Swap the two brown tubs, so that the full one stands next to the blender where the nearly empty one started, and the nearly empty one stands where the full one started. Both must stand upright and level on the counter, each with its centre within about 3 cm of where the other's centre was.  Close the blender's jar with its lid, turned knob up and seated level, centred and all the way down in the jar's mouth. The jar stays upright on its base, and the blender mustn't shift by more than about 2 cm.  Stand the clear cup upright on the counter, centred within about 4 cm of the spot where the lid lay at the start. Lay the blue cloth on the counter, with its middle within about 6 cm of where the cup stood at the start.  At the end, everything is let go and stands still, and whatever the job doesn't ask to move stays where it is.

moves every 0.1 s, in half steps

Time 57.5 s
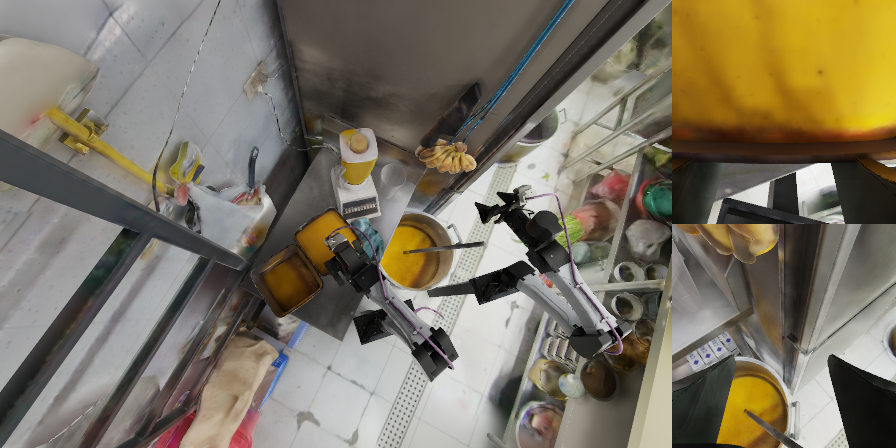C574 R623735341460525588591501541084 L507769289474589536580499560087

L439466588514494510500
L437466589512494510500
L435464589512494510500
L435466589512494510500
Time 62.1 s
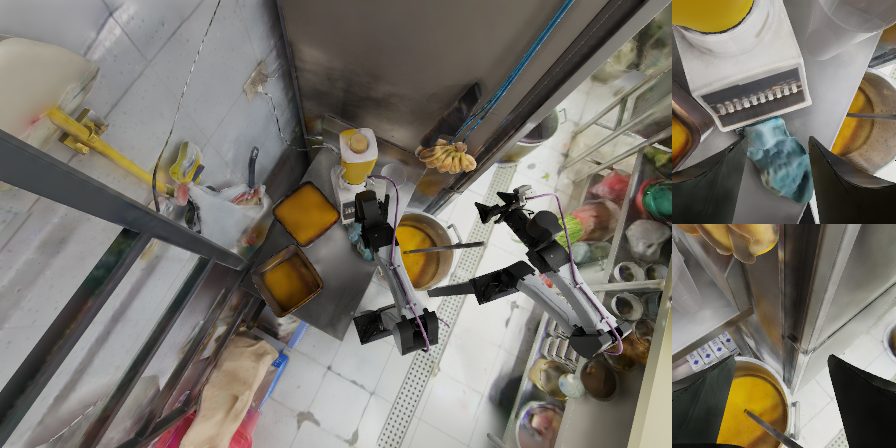C574 R623735341460525588591501541084 L528742334511570570599496489052

L570458565523558504495
L570456565525558504492
L570456565527556503495
L552462550523542502500
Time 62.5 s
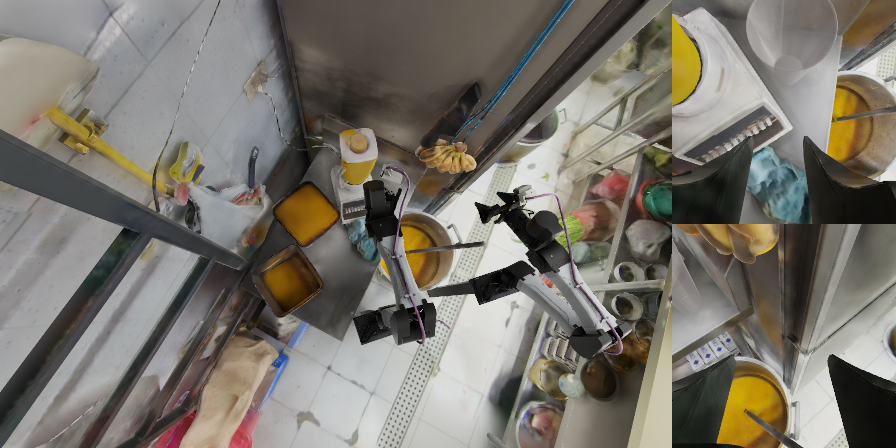C574 R623735341460525588591501541084 L538739342528565571593499465044

L549466544519540503494
L544464543519536503494
L546464543519536503500
L539470536516530501500
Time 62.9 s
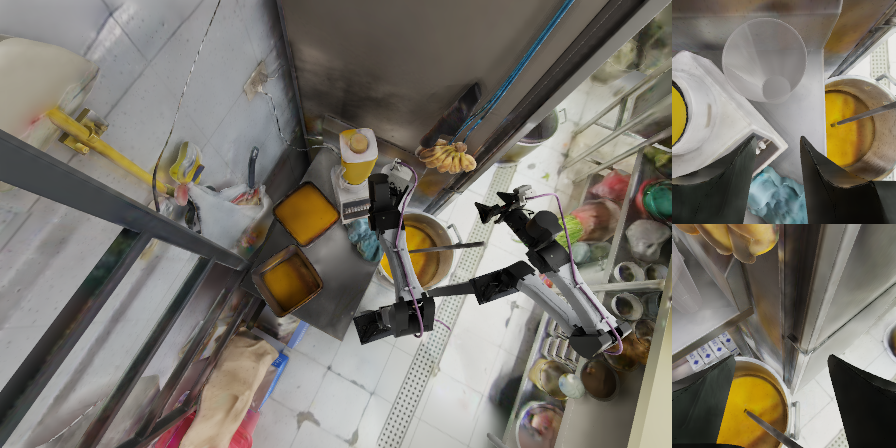C574 R623735341460525588591501541084 L544737346538561569587502451038

L532470533514528501500
L528472530514524499500
L527472528514522499500
L527476526512520500500
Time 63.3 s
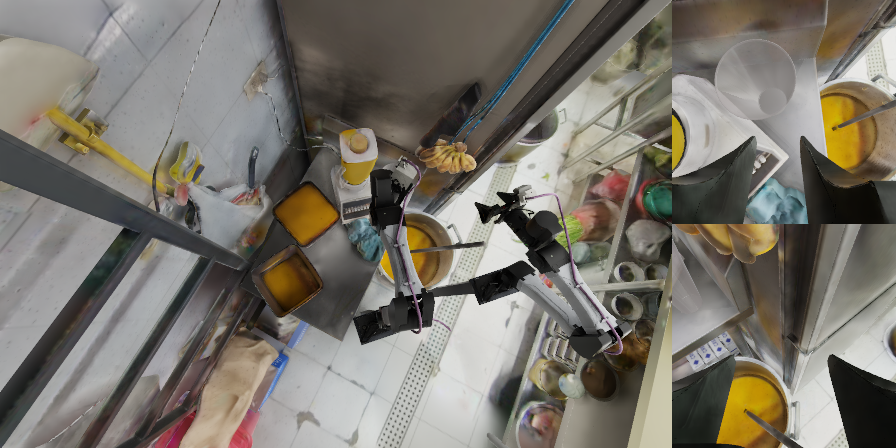C574 R623735341460525588591501541084 L547736349543559568583503445038

L525474526512520500500
L523476526512520500500
L523476524512518500500
L520480519510516500500
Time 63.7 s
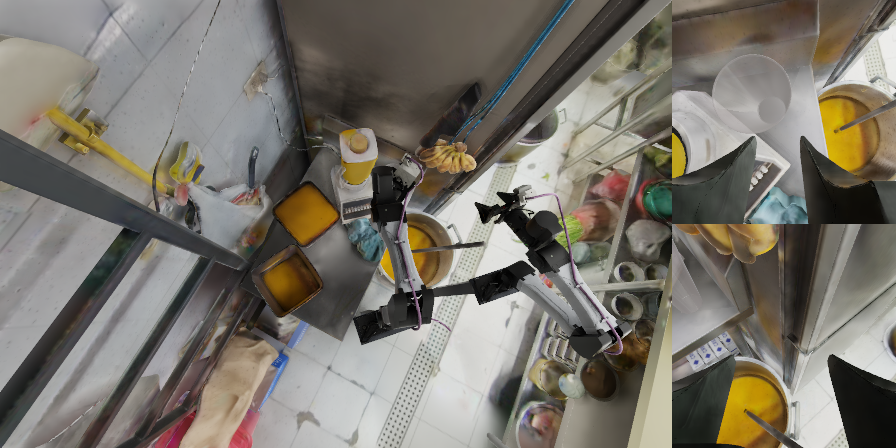C574 R623735341460525588591501541084 L549735351546558567580505440038

L515480516508512499500
L511480514508510499500
L509482515508510499500
L509482515508508499500
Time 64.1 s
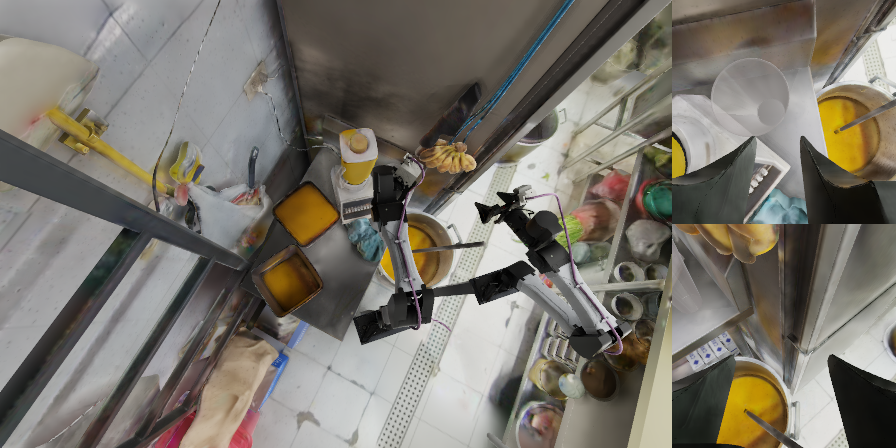C574 R623735341460525588591501541084 L550735351547558567579505439038

L508482513508508499500
L508486511506506499500
L505490507504506499500
L503494506
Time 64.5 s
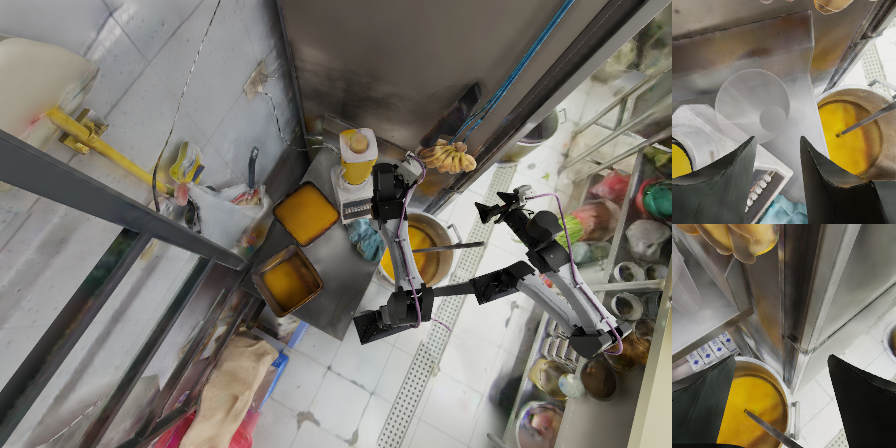C574 R623735341460525588591501541084 L551733353550556567577507437038

hold
hold
hold
hold
L512524512500498500495
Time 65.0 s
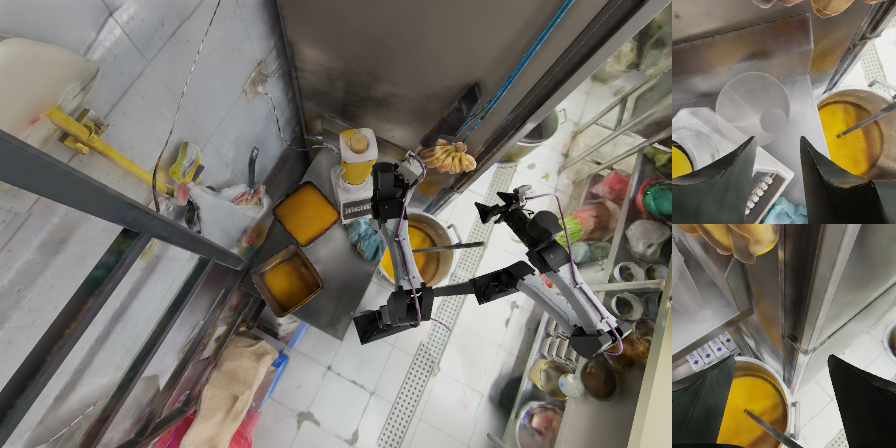C574 R623735341460525588591501541084 L551732353550555567577507436037

L525542524500498500495
L524548518
L518568509488494500500
L510564510488492500500
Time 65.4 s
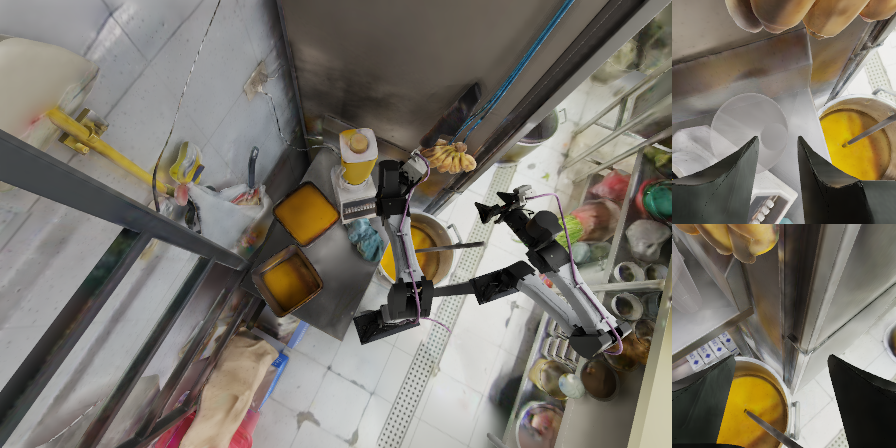C574 R623735341460525588591501541084 L556736358552552567575510434034

L512560510490492500500
L509556506490492500500
L504548501490492500500
L500544500490492500491
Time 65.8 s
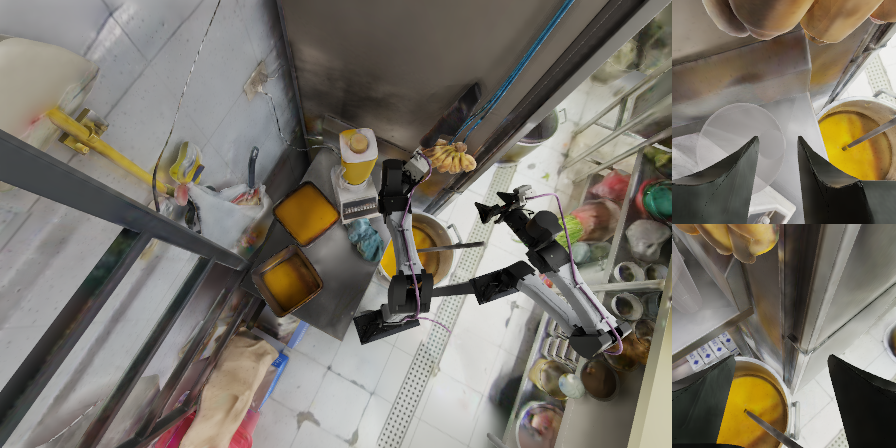C574 R623735341460525588591501541084 L559740360553553567574509434032

L500542500490492500490
L500544500492492499494
L502544500492492501500
L502544498490492502500
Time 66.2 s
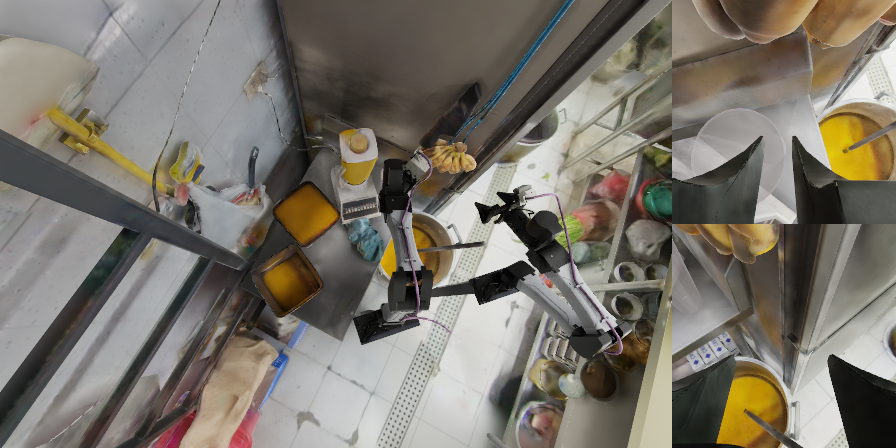C574 R623735341460525588591501541084 L560742362552553567575509434024

L502542498490492502500
L497538496492492499500
L493532495492492499500
L492530491492492499500
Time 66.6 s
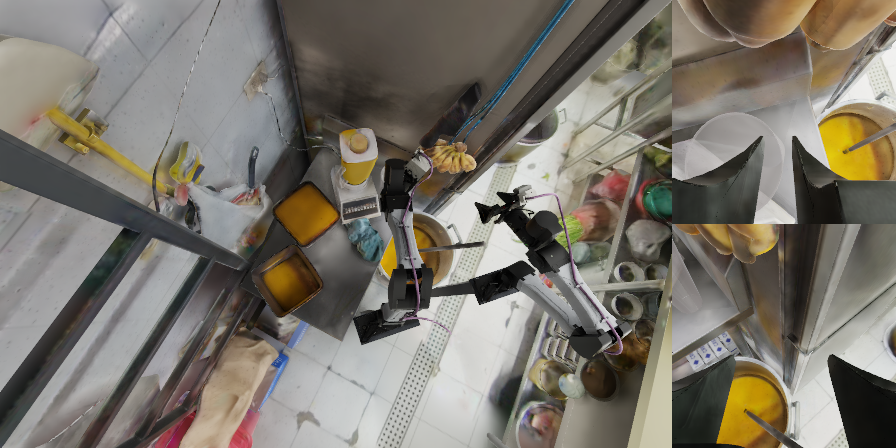C574 R623735341460525588591501541084 L561744363552553567575509434024

L492530491492492499500
L492528491492492499500
L492528491492492501500
L493520493492494501500
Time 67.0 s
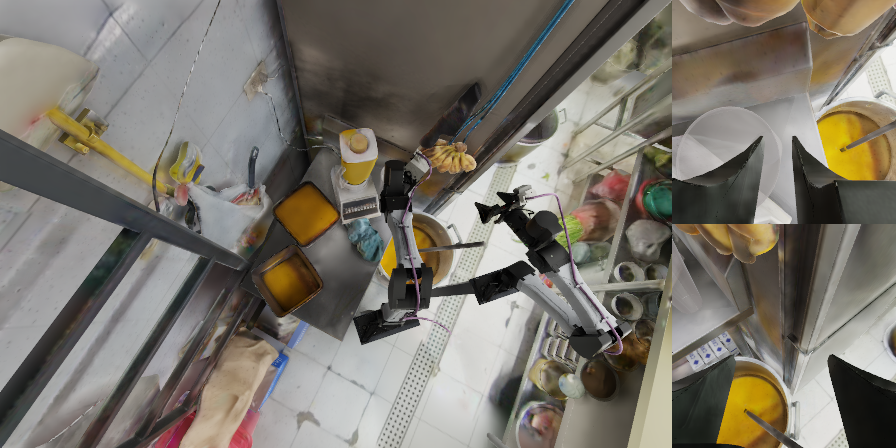C574 R623735341460525588591501541084 L560746362551554567576508435024

L495512497
L498506498
L500506498
L500504498
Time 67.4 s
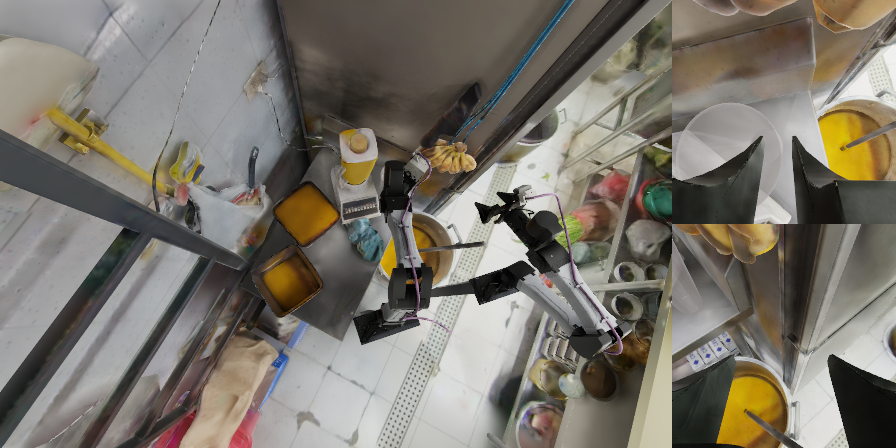C574 R623735341460525588591501541084 L560747362550555567577508437024

L502504498
hold
hold
hold
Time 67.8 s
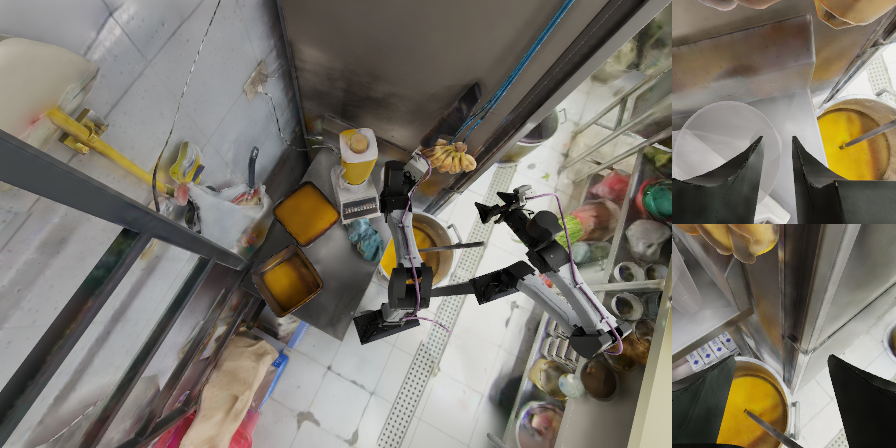C574 R623735341460525588591501541084 L559747362550556566577507437024

L502500500500500500476
L500500500502500500476
L500500500502500500491
L500500500500500500495
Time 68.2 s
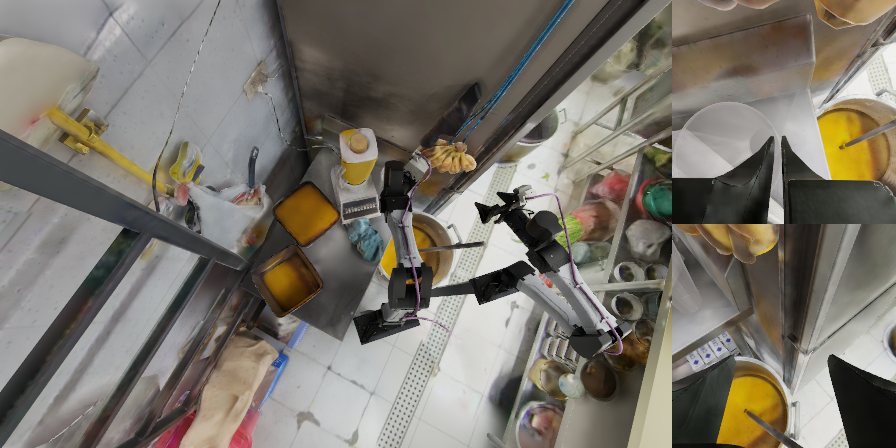C574 R623735341460525588591501541084 L560747362550556566577507437006

L500500500500500500495
L500500500500500500495
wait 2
L508468488
L515434479
L520398452502496500495
L521366435510494498494
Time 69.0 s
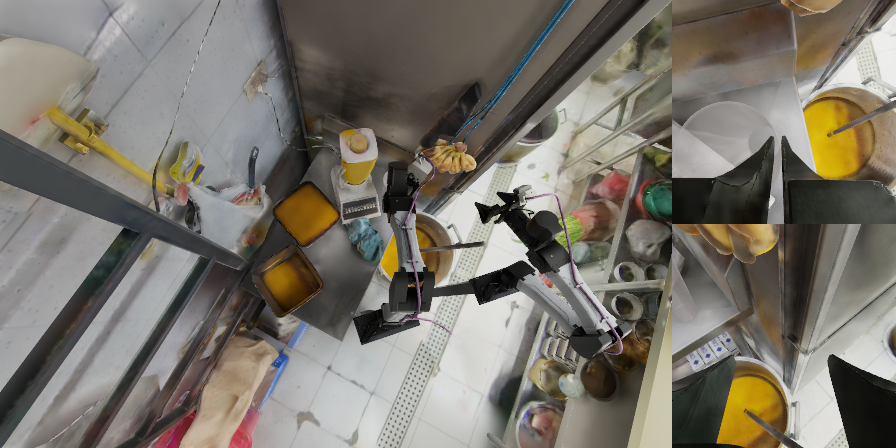C574 R623735341460525588591501541084 L562746355549562561577501436006

L499340425518486499495
L490358455524488500495
L475366450525482502495
L455400453516478501495
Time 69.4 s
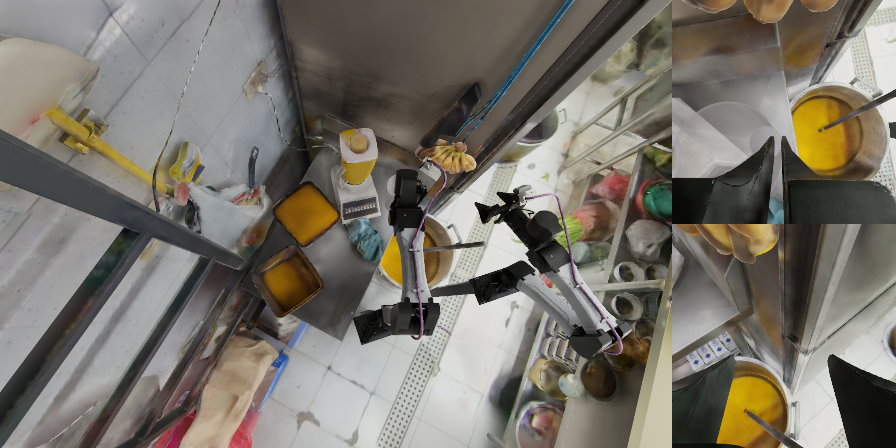C574 R623735341460525588591501541084 L562731344546561565581503441006

L434412449514472501495
L423418455518470501495
L433440467515476503495
L433456465513478502495
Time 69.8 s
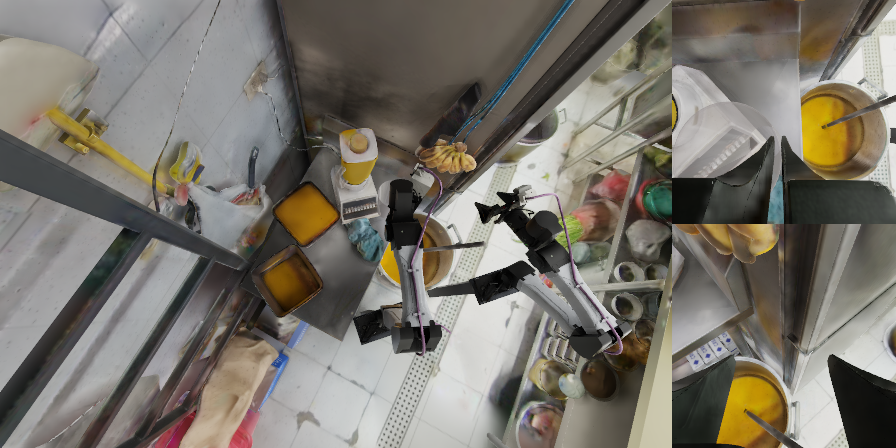C574 R623735341460525588591501541084 L553724337537559572587504452006

L426464462511476502495
L414464452511472502495
L437456465513480504495
L439460464515482503495
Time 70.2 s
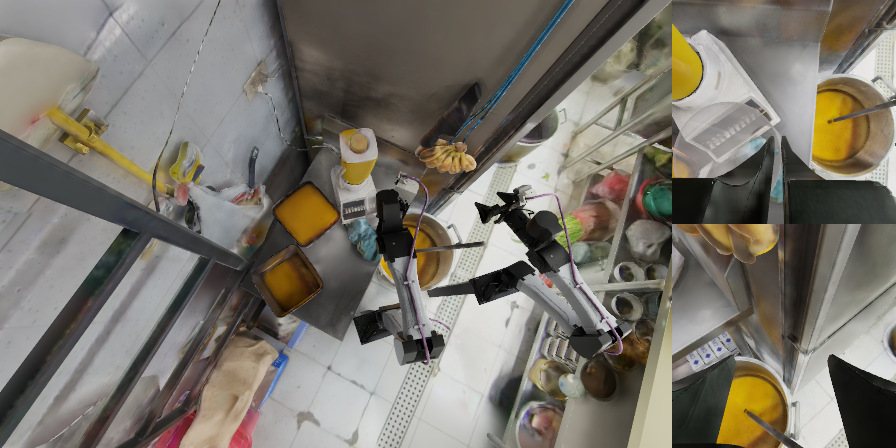C574 R623735341460525588591501541084 L542724331527560575593504463006

L432470459513480504495
L420476451511478504495
L443470464513486504495
L449474462513488506495
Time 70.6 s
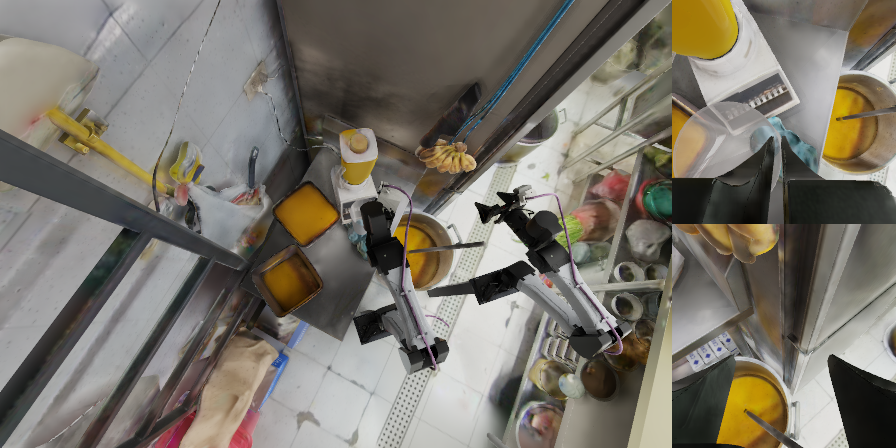C574 R623735341460525588591501541084 L531726325517560578597503476006

L446482457513488506495
L434486451513484506495
L453480464514492508495
L457484463514492508495
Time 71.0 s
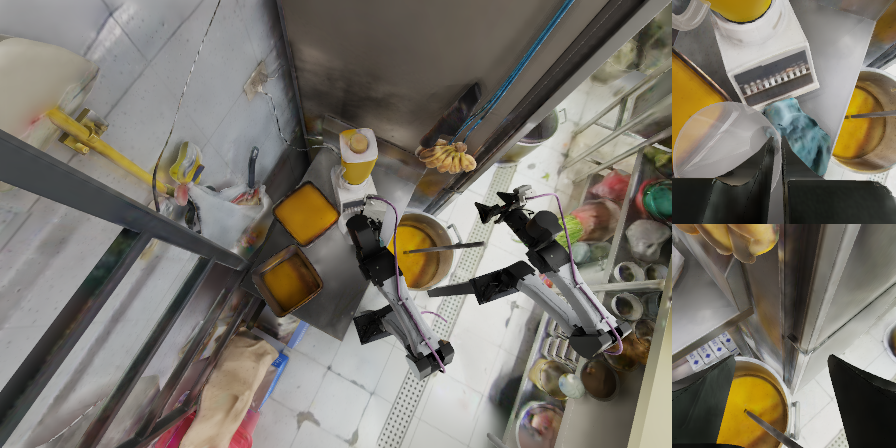C574 R623735341460525588591501541084 L521729318509560579599503487006

L454490457514492508495
L451490456514490508495
L451492456514490510495
L453498454514490512495
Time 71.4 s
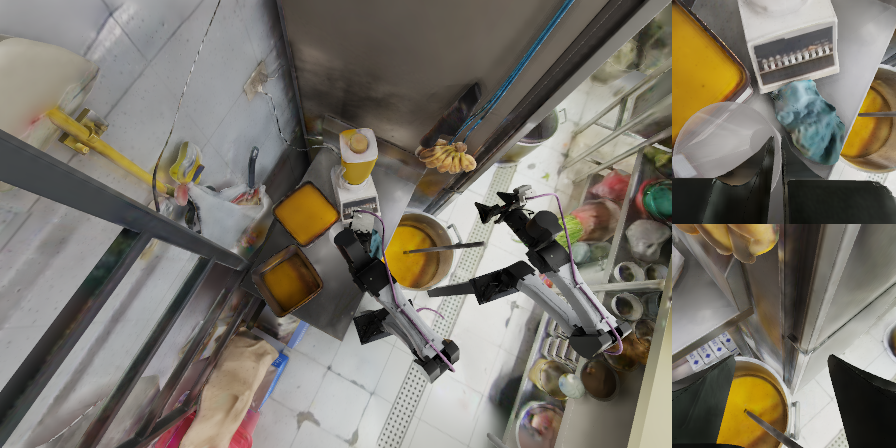C574 R623735341460525588591501541084 L513734310501561579600502497006

L458498457514490512495
L458500457514492512495
L458498459514492512495
L461498462512494512495
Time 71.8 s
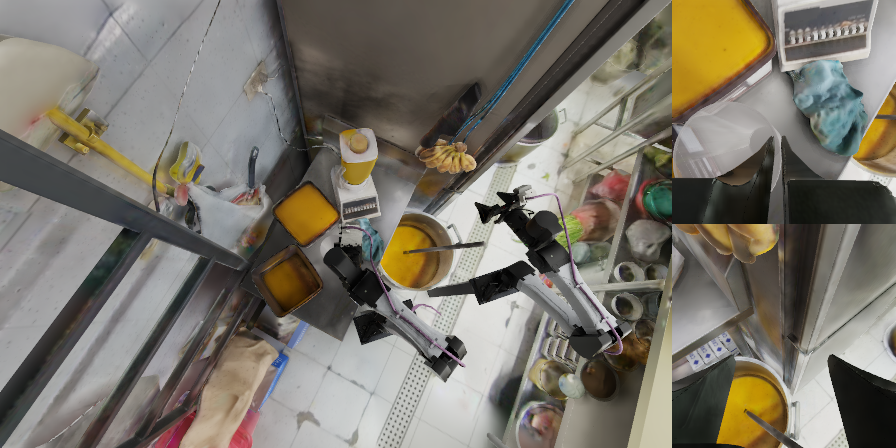C574 R623735341460525588591501541084 L506741302493560579600502508006

L473500474512498512495
L483498487513502514495
L488496492510504512495
L491486497510504512495
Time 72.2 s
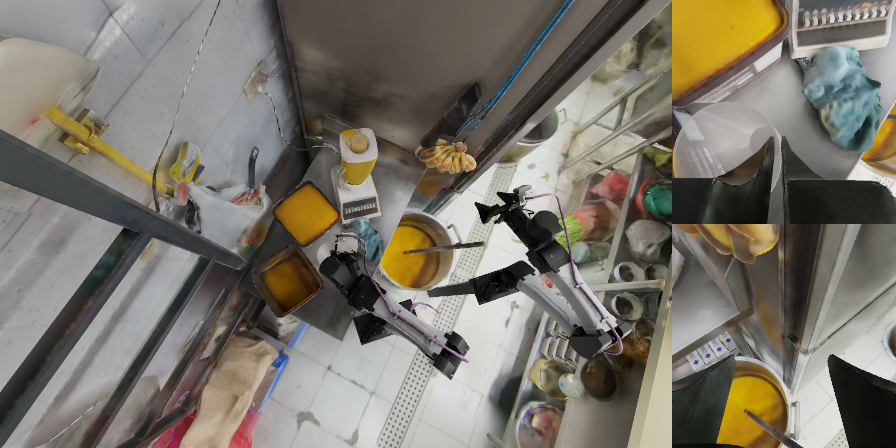C574 R623735341460525588591501541084 L503746299490560579599502511006

L492482501510504512495
L494482503510504512495
L496488501510504510495
L496492501510504508495
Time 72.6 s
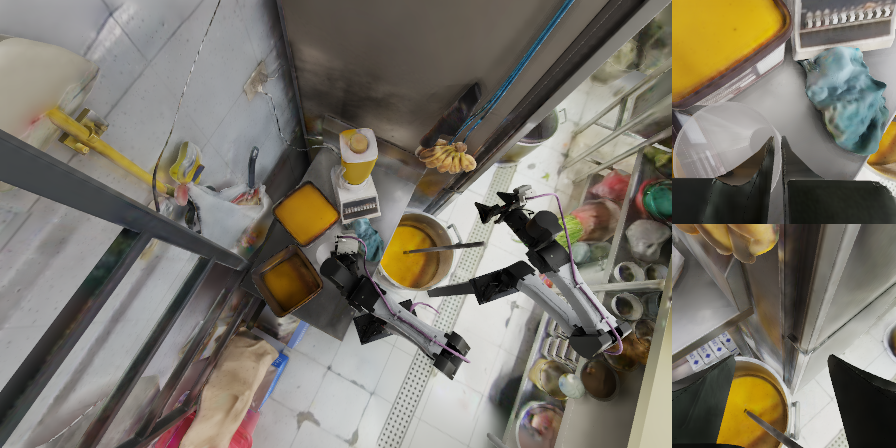C574 R623735341460525588591501541084 L503747299489558581599504510006

L496498499507504507495
L498502498505502505495
L497502496505502505495
L499502496
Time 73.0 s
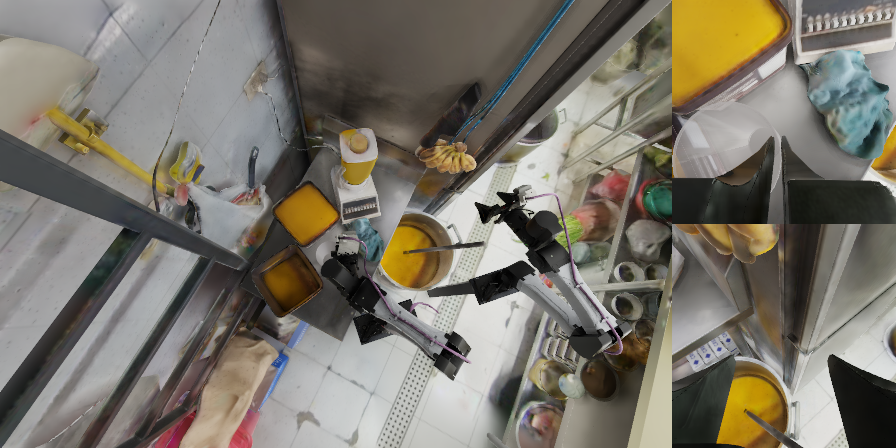C574 R623735341460525588591501541084 L502747300489556582599506510006

L499502494
L499502494
L499502496
L499502496
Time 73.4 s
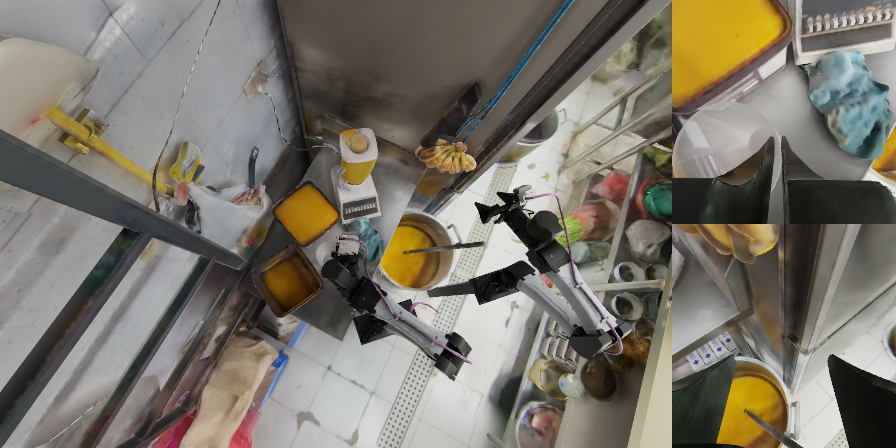C574 R623735341460525588591501541084 L502747299488555583599507510006

L497502496
L497502496
L497502496
L500502498
L500500500500500500495
